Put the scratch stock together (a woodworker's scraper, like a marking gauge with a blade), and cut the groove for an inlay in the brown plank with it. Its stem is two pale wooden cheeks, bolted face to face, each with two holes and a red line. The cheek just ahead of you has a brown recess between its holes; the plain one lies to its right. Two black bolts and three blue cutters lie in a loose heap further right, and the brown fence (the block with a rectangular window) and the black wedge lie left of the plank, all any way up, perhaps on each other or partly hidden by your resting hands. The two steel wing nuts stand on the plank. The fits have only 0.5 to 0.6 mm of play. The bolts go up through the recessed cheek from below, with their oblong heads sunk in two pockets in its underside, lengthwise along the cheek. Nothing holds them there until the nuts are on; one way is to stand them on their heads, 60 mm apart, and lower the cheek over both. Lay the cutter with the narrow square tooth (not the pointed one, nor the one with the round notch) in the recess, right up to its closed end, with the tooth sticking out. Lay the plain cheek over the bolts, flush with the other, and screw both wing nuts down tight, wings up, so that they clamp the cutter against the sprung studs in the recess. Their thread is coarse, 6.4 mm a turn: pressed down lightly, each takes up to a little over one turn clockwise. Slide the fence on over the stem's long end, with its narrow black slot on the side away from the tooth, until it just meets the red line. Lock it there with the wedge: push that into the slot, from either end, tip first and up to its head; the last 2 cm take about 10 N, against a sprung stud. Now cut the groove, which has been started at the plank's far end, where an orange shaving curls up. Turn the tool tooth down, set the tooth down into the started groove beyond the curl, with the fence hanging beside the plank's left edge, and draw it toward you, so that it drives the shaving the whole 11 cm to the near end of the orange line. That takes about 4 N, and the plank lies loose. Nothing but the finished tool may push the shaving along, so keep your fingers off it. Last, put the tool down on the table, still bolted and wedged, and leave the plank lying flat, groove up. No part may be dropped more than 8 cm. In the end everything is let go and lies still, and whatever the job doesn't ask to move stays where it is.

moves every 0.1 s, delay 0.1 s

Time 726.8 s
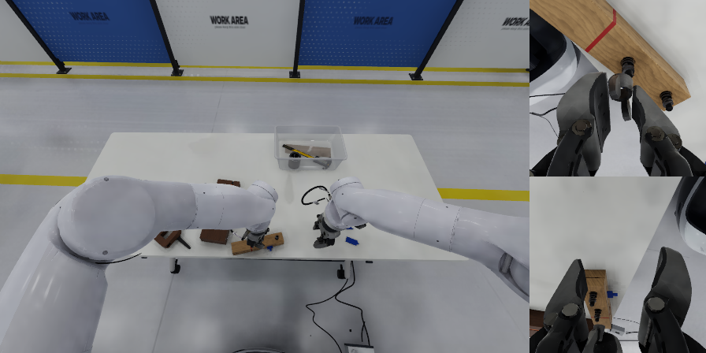C556 R544683311488599500516502401053e600579265 L492686311500600500552500585017e444568279

R521499502500506498500
R520500502499506498500
R519500501499506498500
R516500502500505498500
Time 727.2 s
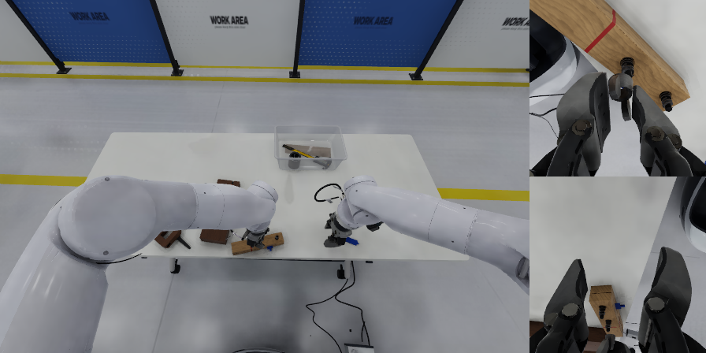C556 R552682311491600500508501400053e604578263 L492686311500600500552500585017e445568279

R513500502500504498500
R510500500500504499500
R510500501500503499500
R510500501500503499500
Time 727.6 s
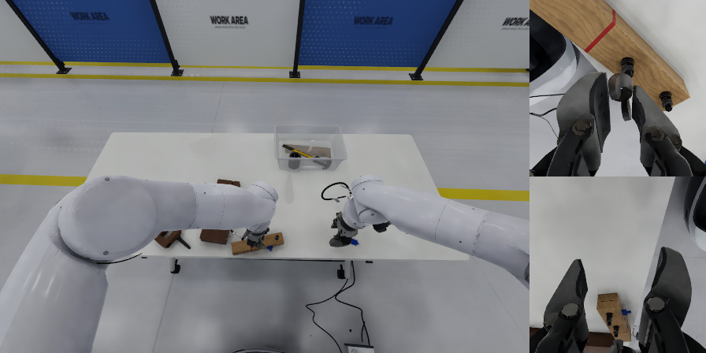C556 R555682312492600500503501400053e605578262 L492686311500600500552500585017e445568279

R509500501
R509500501500503499500
R506500500
R504500501
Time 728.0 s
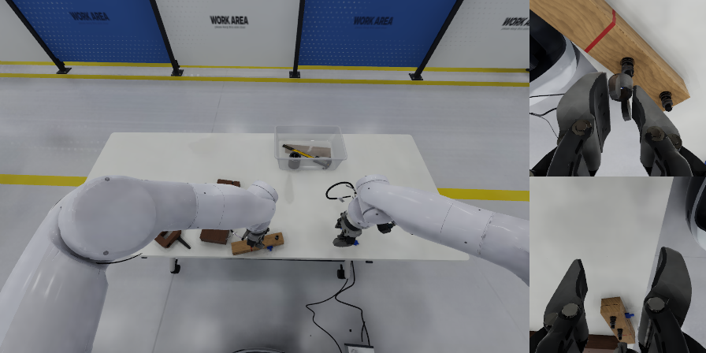C556 R558682312492600500500500400053e607578261 L492686311500600500552500585017e445568279

R502500501
hold
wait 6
L501501502
L502503503
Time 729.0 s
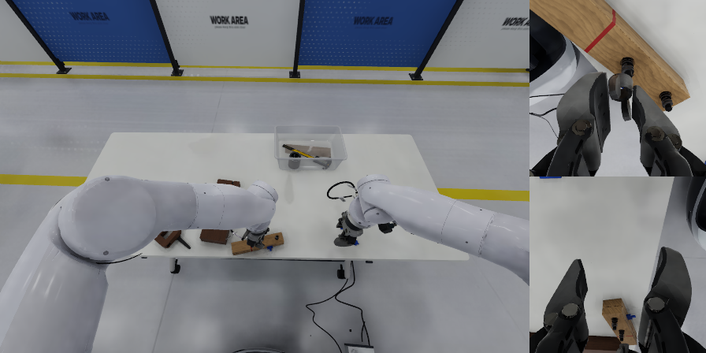C556 R559682312493600500499500400053e607577261 L493686311500600500552500586017e445568279

L502504502
L502505501
L501505501
L500506501
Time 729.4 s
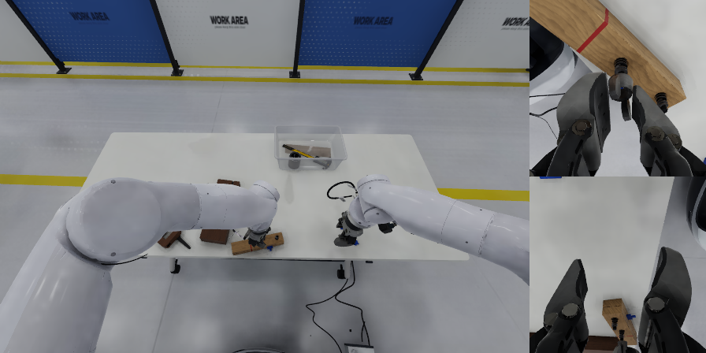C556 R559682312493600500499500400053e607577261 L494687312500600500552500586017e446570279

L499506500
L499507499
L499508500
L499508500
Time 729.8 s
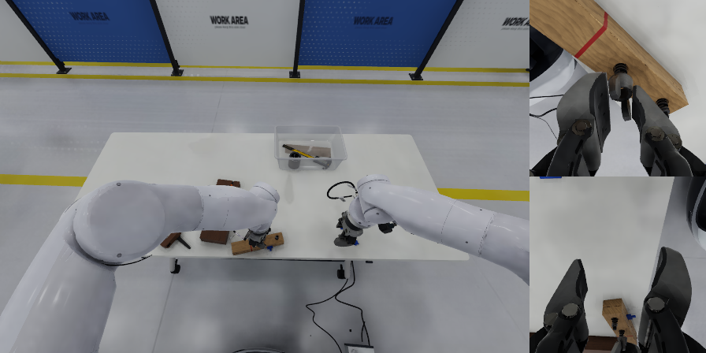C556 R559682312493600500499500400053e607577261 L494689312500600500552500586017e446571279

L500507499
L500506500
L500504500
L500502500
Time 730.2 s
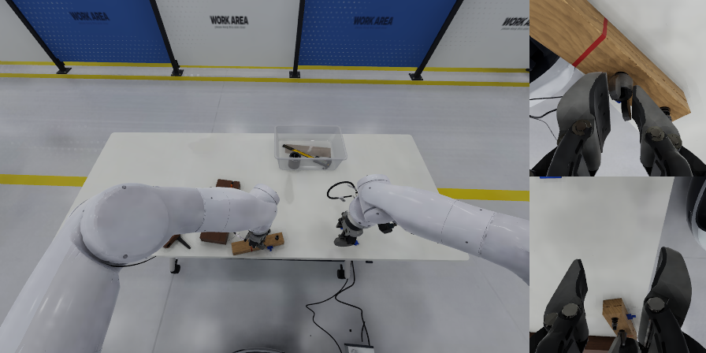C556 R559682312493600500499500400053e607577261 L494691312500600500552500586017e447573279

hold
hold
L500501500500500500514
L500501500500500500509
L500501500500500500507
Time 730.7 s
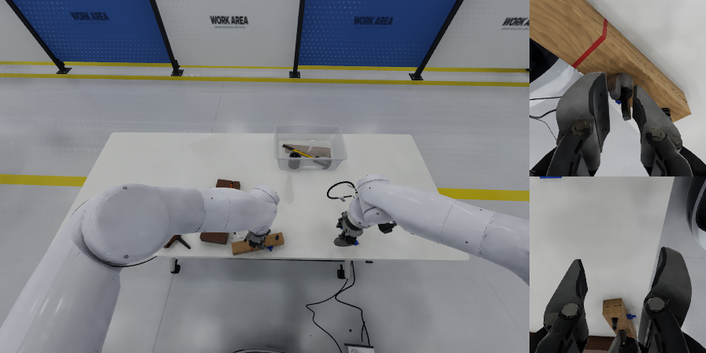C556 R559682312493600500499500400053e607577261 L494692312500600500552500586025e447573279

hold
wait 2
L500500500500512500500
L500500500500524500500
L499500500500528500500
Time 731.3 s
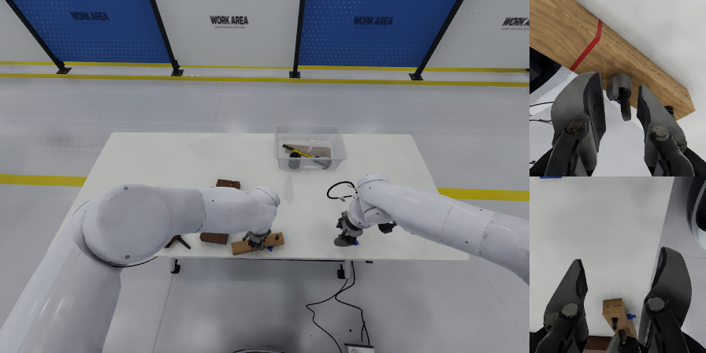C556 R559682312493600500499500400053e607577261 L494692312501600500562500578025e447573279

L498499501500528500500
L498499500500527501500
L498499501501527501500
L500499501501528500500
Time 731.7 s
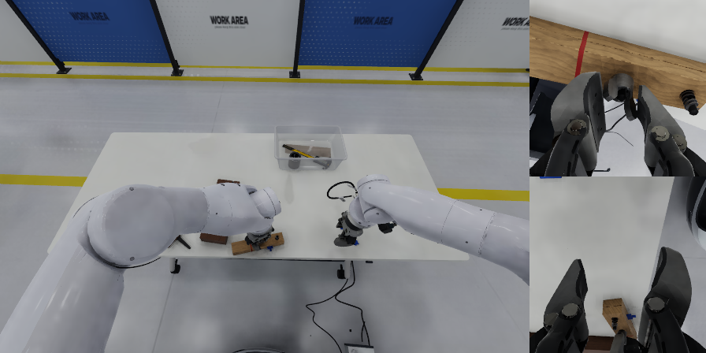C556 R559682312493600500499500400053e607577261 L494692312501600500591499542025e450572279

L499499501500528500500
L499499500500538501500
L498499502501547501500
L498499501500528501500e503499499
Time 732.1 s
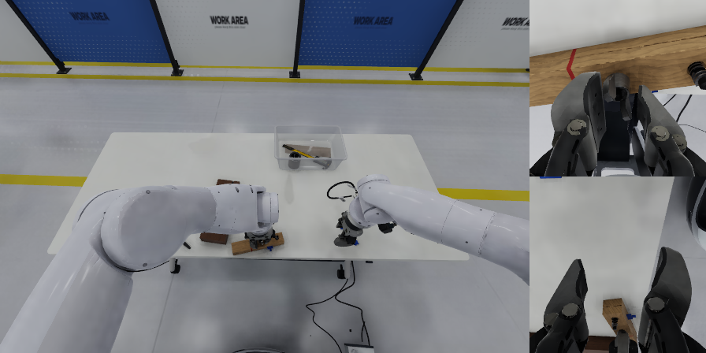C556 R559682312493600500499500400053e607577261 L494692312501600500600499496025e454570278

L497499502500506501500e495502501
hold
hold
hold
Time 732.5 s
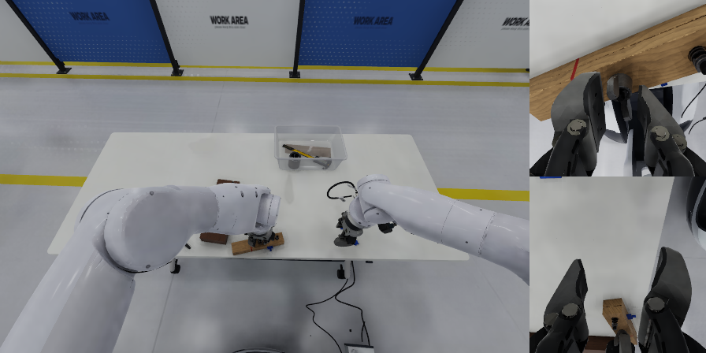C556 R559682312493600500499500400053e607577261 L493692312500600500598500481025e455569278

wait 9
L500500500500521500500
L500500500500542500500
L499499500501550501500
L498499501501550501500e499500500
L498499500500549501500e494502502
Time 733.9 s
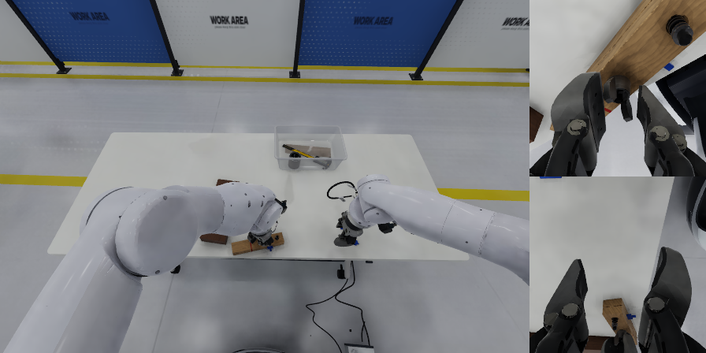C556 R559682312493600500499500400053e607577261 L494692313501600500571500430025e458568277

L500500498499547500500
L500500499500548500500
L499500499500549501500e499500500
L498500500500549501500e493502502
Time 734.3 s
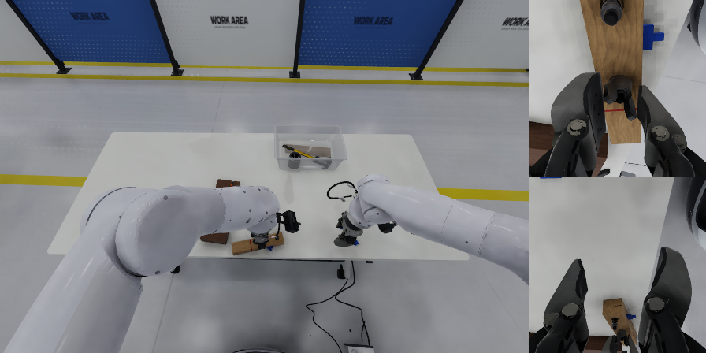C556 R559682312493600500499500400053e607577261 L493692313500600500507500400025e458568277

L501501499499548499500
L500500498500548500500
L498500498500548501500
L499500499500548501500e493502502
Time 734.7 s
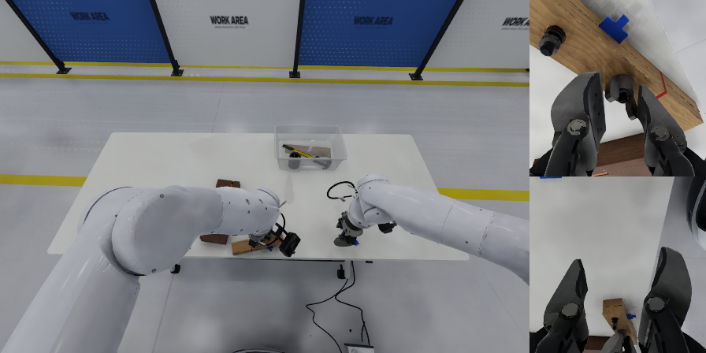C556 R559682312493600500499500400053e607577261 L494692313501600500438500421025e457568277

L498500500500549501500e492502502
L500500498499529500500
L500500498500510500500
hold
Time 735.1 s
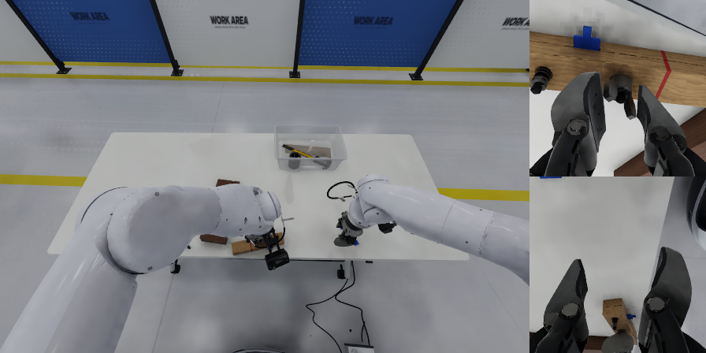C556 R559682312493600500499500400053e607577261 L493692312500600500408500460025e456568278

hold
hold
hold
hold
